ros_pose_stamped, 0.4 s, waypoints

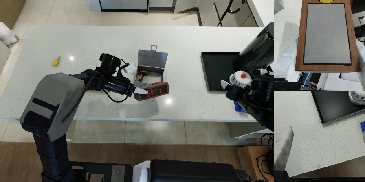R 344 -280 182, 75 -8 -66, -27 -94 -20, 92. L 341 67 126, -5 -89 -45, -54 -35 76, 62. Camera 72 74 691, 43 2 -90, 4 -100 0
right_pose: {position: {x: 0.3441, y: -0.2798, z: 0.1820}, orientation: {x: -0.896, y: 0.168, z: -0.409, w: 0.034}}
right_gripper: {position: 0.0920}
left_pose: {position: {x: 0.3412, y: 0.0673, z: 0.1258}, orientation: {x: 0.812, y: -0.253, z: 0.128, w: 0.511}}
left_gripper: {position: 0.0622}

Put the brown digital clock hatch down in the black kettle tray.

right_pose: {position: {x: 0.3424, y: -0.2420, z: 0.1878}, orientation: {x: -0.881, y: 0.037, z: -0.465, w: 0.079}}
right_gripper: {position: 0.0937}
left_pose: {position: {x: 0.3466, y: 0.0658, z: 0.1496}, orientation: {x: 0.822, y: -0.137, z: 0.074, w: 0.548}}
left_gripper: {position: 0.0211}
